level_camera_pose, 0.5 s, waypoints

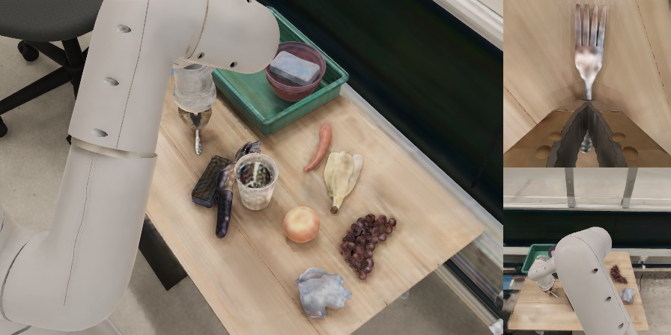R -125 1029 834, 0 100 0, 99 0 12, 9. Camera 1046, 1 82 57, 100 -1 0
R469757459500600500599500512009

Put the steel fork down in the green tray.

R469754459500600500599500513000
